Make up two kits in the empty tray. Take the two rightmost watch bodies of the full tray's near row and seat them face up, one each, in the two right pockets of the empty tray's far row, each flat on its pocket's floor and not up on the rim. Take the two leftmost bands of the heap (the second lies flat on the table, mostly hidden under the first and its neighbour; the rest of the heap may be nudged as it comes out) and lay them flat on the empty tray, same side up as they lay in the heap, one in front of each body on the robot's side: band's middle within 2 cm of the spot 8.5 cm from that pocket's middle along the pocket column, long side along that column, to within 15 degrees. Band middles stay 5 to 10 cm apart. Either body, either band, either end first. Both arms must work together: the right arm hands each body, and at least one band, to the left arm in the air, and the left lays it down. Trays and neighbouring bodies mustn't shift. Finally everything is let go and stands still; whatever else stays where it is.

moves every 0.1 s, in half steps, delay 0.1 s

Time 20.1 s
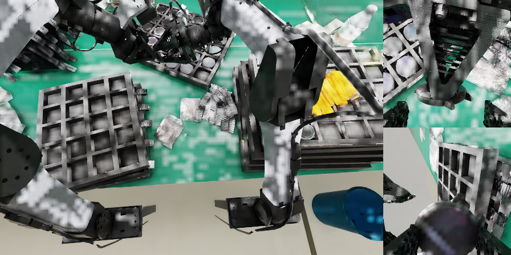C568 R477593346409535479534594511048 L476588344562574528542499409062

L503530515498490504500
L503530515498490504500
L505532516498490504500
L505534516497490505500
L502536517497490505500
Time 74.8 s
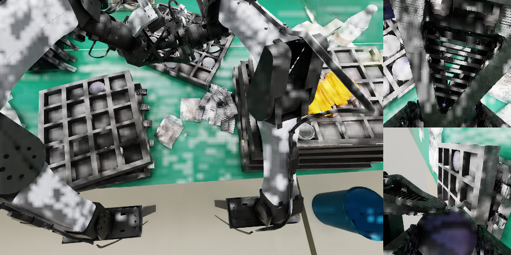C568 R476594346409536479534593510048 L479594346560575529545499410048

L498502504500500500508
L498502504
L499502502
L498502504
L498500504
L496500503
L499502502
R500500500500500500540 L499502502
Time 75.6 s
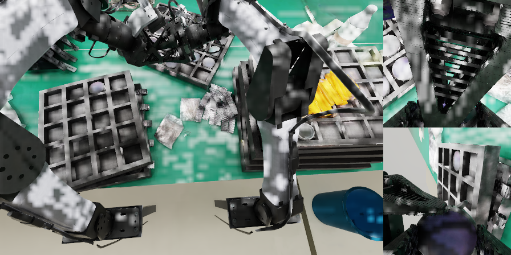C568 R476594346409536479534593510048 L479594346560575529545499410048

R500500500500500500540
R500500500500500500525
hold
hold
hold
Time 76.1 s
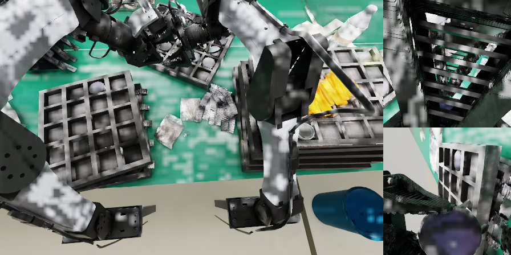C568 R476593346409535478534594510088 L479595346560575529545499410048

hold
L483496498
L469494495
L472494492
L466494487
L471492482
L474490477
L476488476
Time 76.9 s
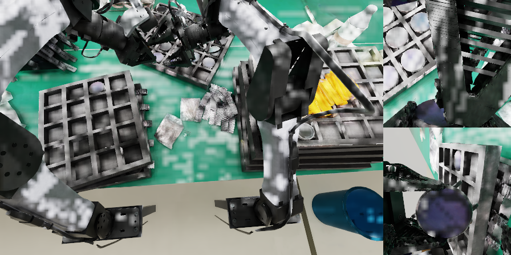C568 R476593346409535478534594510088 L472595347558575531547500412048

L483486476499506497500
L492484476500506496500
L500484478507506483500
L502482479511508470500
L504474484521506459500
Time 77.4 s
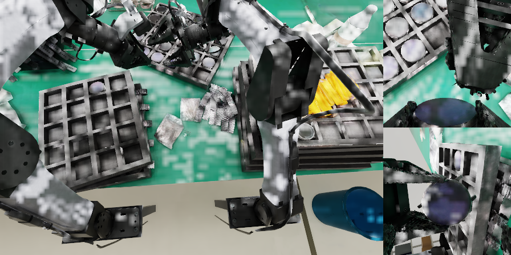C568 R476593346409535478534594510088 L469600345560575528547495412048

L507448495534506452500
L513432500542506450500
L517422507544506446500
L516424508544506446500
L512426506542506445500
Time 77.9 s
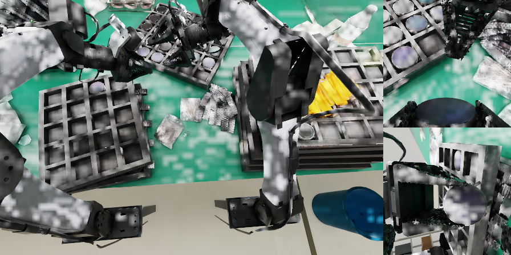C568 R476593346409535478534594510088 L469604344577551537547493412048

L512426504541506447500
L510420503543508448500
L510416503545508449500
L508416502547508450500
L504422500546508452500
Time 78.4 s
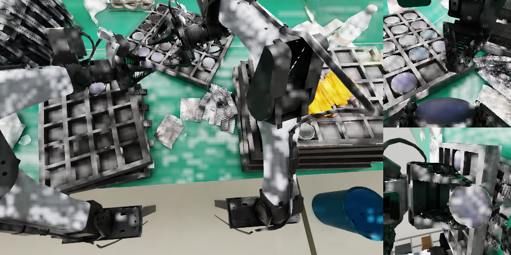C568 R476593346409535478534594510088 L470602345587524544547493412048

L502436501543508452500
L498448499532508465500
L499450493526506475500
L497448489523506487500
L497452489519504494500
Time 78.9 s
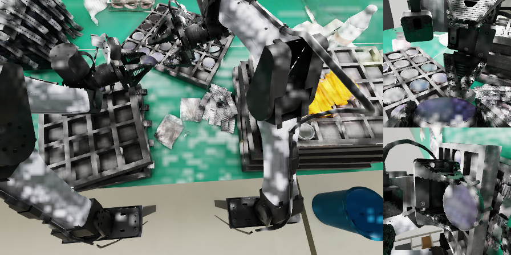C568 R476593346409535478534594510088 L471598346590500544544496410048

L496468491513502498500
L496480495507500499500
L496486495
L496488495
L496488495
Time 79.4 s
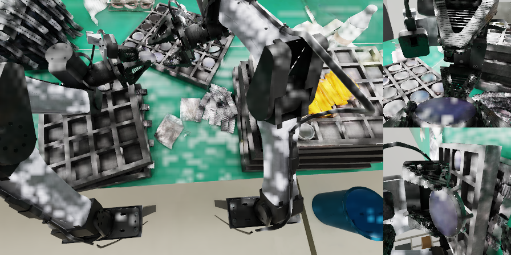C568 R476593346409535478534593510088 L471595346590497543543499410048

L495488497
L495488497
L495488497
L495488497
L496488495
L496488495
L499490497
L499488497
L499488497
L499488497
L499488497
L499488497
L501488498
L501490498
L501490498
L501490498
L515488501
L529486504
L539486507
L540486510
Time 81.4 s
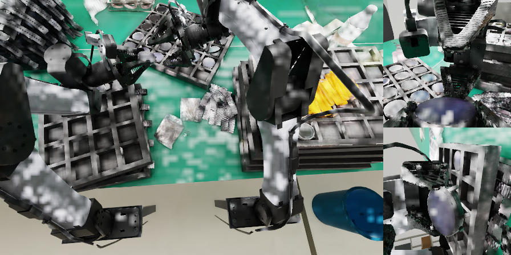C568 R476593346409536479534593510088 L473595345591497542542499409048

L536488514
L520488517500494500500
R500502500500500500495 L517488520502492501500
R500502500500500500495 L517486520502492501500
R500500500500500500490 L521484520504494500500
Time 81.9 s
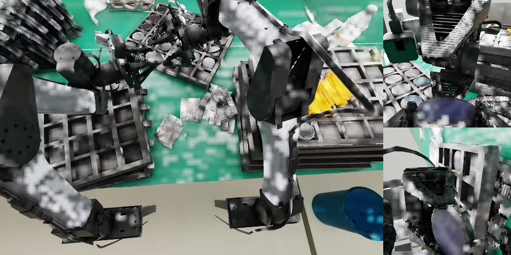C568 R476593346409536479534593510084 L477595345591497541541498409048

R500500500500500500490 L524484519504494500500
R500502500500500500490 L521482520504494500500
R500502500500500500490 L516484522504494500500
R500502500500500500490 L509484521506494501500
R500500500500500500490 L505484521506494501500
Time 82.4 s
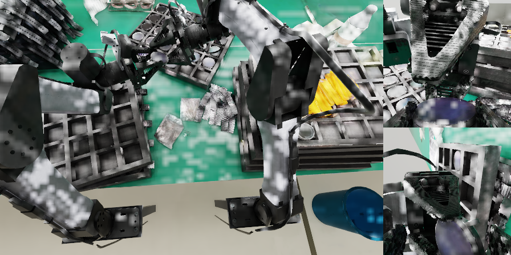C568 R476593346409536479534593510066 L480595345591497540540498409048

R500502500500500500490 L505484521506494501500
R500500500500500500494 L505484521504494502500
L505484521504494500500
L505486521504494502500
L506486519504494500500
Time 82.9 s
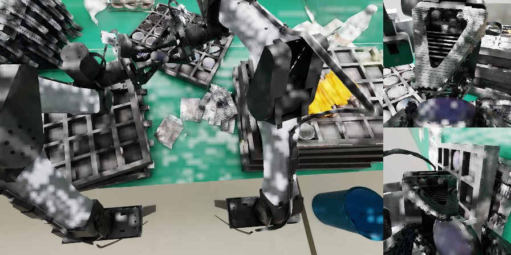C568 R476594346409536479534593510056 L480595345591497541541497409048

L506484519506494501500
L506484519506494501500
L506486519506494501500
L506486519506494501500
L506484519506494501500
L506486519506494501500
L507486517506494501500
L507486517506494501500
L507486517505496503500
L507486517506496501500
L505486516506496501500
L505484516506496501500
L507486517506496501500
L507486517506496501500
L505484516506496501500
L505484516506496501500
L507484517506496501500
L507484517506496501500
L507486517506496501500
L505486516506496501500
L505484516506496501500
L507484517506496501500
L507486517506496501500
L505486516506496501500
L505484516506496501500
L505486516506496501500
L507484517506496501500
L507486517506496501500
L507486517506496501500
L507486517506496501500
L507486517506496501500
L507486517506496501500
L506490514504496502500
L502496510
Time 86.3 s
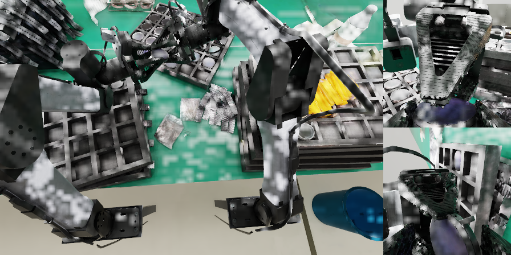C568 R476593346409535478534594510056 L481593347591496542542500409048

L499502506
L498500504
hold
hold
hold
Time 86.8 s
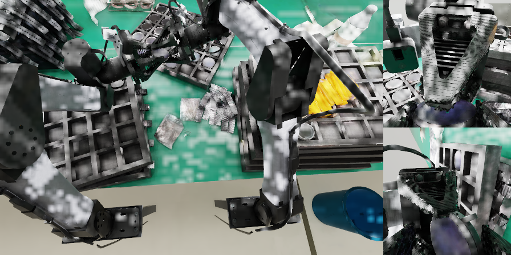C568 R476593346409535478534594510056 L481594347591497542542499409048

hold
hold
L499496502
L500494500
L500494500
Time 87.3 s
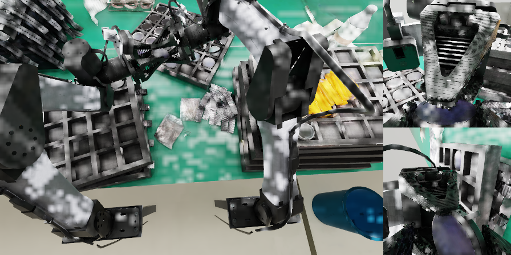C568 R476593346409535478534594510056 L481594348590497543543499410048

L500496500
L500496500
L500494500
L500496500
L501496498
L501496498
L501496498
L501496498
L501496498
L501496498
R500502500500500500495 L501496498
R500502500500500500495
R500502500500500500490
R500502500500500500490
R500502500500500500490
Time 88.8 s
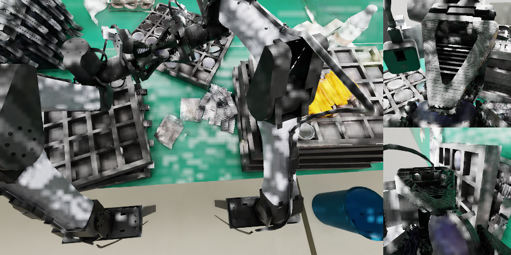C568 R476594346409536479534593510044 L481593348590497543543500410048

R500500500499500502490
R498498499499500502490 L500504500
R498496499499500502490 L500506500
R497496496501498503490 L500506500
R497496496501498503490 L501506498
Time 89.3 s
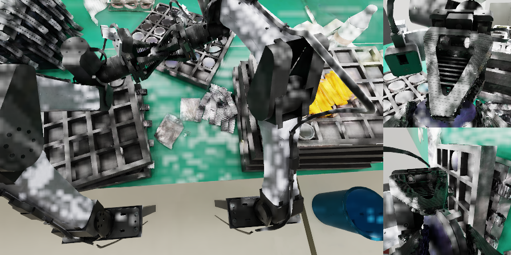C568 R477594347409536479535593509029 L481593348590497543543500410048

R497496496501498503490 L501506498
R496498498504498502490 L501506498
R495498497504498502490 L501506498
R495498497502498501490 L502506496
R496498495502498501492 L502506496
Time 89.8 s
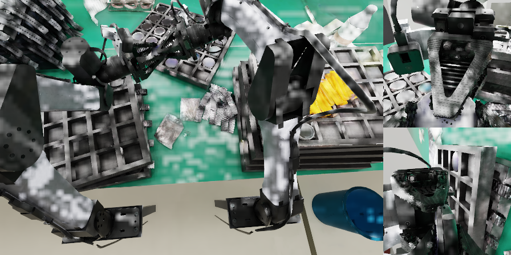C568 R477594347409536480534593509014 L480593348590497544544500410048

R496500495502498501493 L502506496
R495500497502498501493 L502504496
R495500497502498501495 L502504496
R495500497502498501505 L502504496
R495500497 L502504496
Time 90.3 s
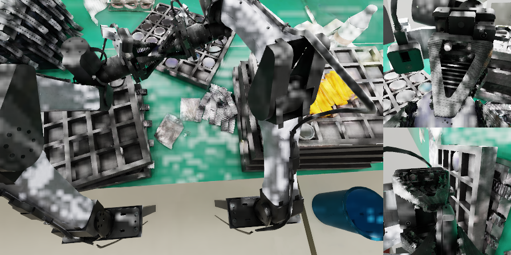C568 R477594347409536480534593509013 L480593348590497544544500410048

R495500497 L502504496
R495500497 L502504496
R495500497 L502504496
R495500497 L502504496
R495500497 L501504498
R495500497 L501504498
R495500497 L501504498
R497500496 L501504498
R496500495 L501504498
R496500495 L501504498
R497500496 L501504498
R496500495 L501504498
R496500495 L501504498
R497500496 L501504498
R497500496 L501504498
R497500496 L501504498
R496500498 L501504498
R495500497
R495500497
R496500498
R497500496
R497500496
R495500497
